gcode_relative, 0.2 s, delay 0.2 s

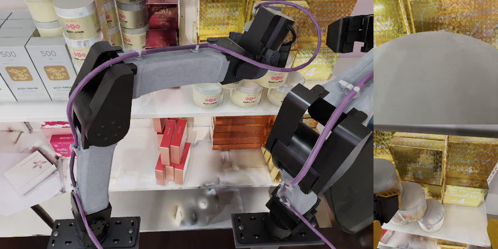R 247 -347 287, 89 16 -42, 17 -99 -1, 93. L 356 -195 189, 90 -30 -33, -33 -95 -2, 90. Camera -245 8 567, 67 -2 -75, -4 -100 0

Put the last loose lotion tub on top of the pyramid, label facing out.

T1 G91 G1 X0.0 Y0.0 Z0.0 A0.0 B0.0 C0.0 S93.0
T2 G91 G1 X1.5 Y1.2 Z-3.6 A0.2 B0.1 C0.3 S73.7
